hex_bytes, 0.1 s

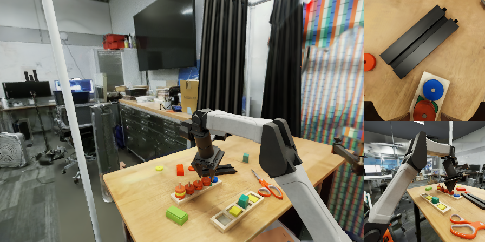R 85 387 637, 23 91 35, 83 1 -56, 49. Camera 433, -1 24 97, 100 2 0

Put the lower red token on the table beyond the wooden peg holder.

7FA7FF80E7F47FD7FA575
